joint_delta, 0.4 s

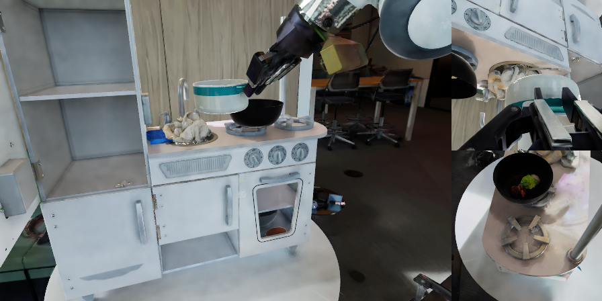R joints 34 -38 -6 -150 -27 156 27, 456 229 611, 68 22 -70, -34 94 -3, 28. Camera 1 543 669, 83 -45 -32, -48 -87 -3

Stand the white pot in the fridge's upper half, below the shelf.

R484641614576485562609472
